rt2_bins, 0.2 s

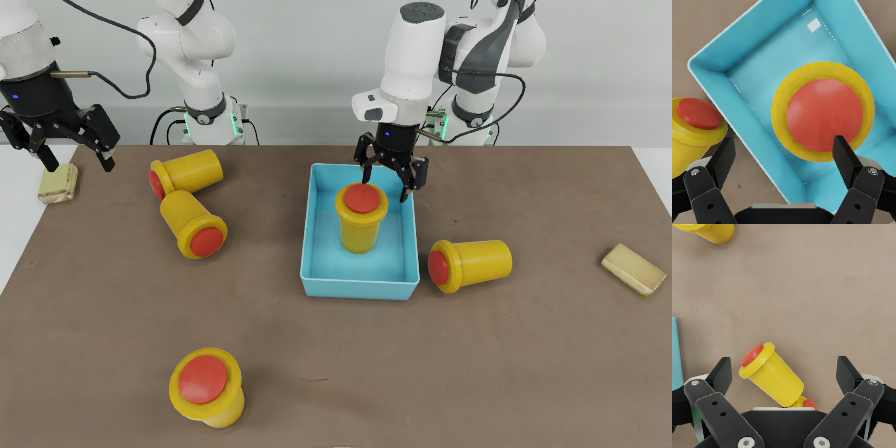R 611 -406 371, 14 6 -99, -6 -100 -7, 88. L 498 84 191, 24 -10 -97, -61 -79 -7, 88. Camera 1077 -23 868, -59 1 -81, 0 100 1

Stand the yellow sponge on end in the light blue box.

0 128 128 128 128 128 128 0 130 170 120 153 118 101 0
